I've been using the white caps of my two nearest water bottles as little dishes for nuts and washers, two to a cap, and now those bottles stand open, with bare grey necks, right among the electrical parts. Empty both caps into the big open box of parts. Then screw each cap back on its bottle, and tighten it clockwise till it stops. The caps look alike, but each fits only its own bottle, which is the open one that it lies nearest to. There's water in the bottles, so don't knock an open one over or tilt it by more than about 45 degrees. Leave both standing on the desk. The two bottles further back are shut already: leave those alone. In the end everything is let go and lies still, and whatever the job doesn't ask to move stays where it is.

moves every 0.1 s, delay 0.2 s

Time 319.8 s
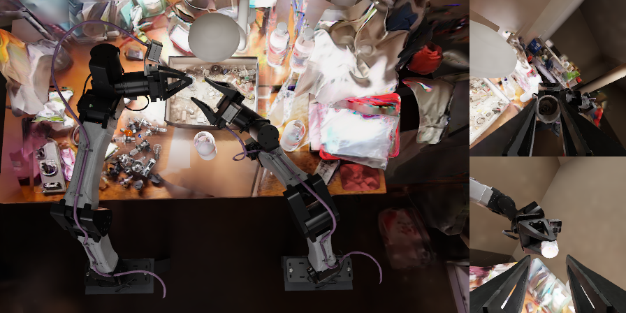C578 R477717338422447535560457568052 L473712342597514517522426436031

L500497499
L500497499
L500498499
L500498499
L500498499
L500498499
L500498499
R496497504 L500498499
R493494507 L500498499
R490493508 L500498499
R489495507 L500498499
R490499507 L500498499
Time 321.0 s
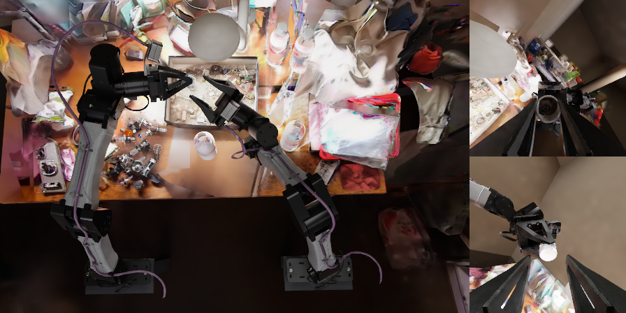C578 R476715339423446534560457567052 L473712342597514517522426436031

R492501506 L500498499
R492501506 L500498499
R492500505 L500498499
R491499505
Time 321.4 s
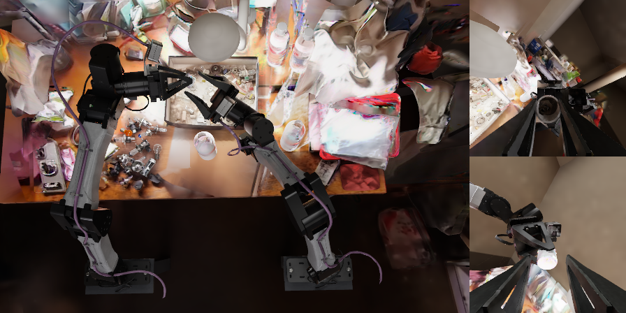C578 R474713340423446534560457568052 L473712342598514517522426436031

R493500503
R496502503
R498503502
R499503502
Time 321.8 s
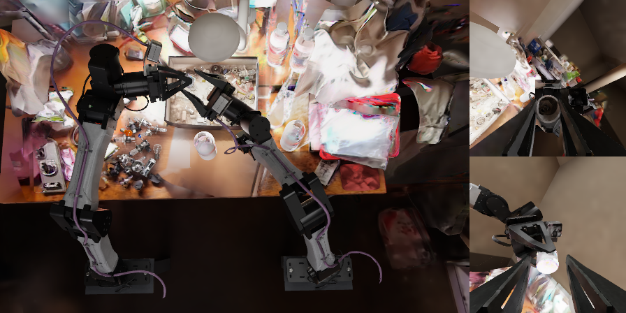C578 R472712341423446534559458569052 L473712341598514517522426436031

R499502502
R499502501
R499502501
hold
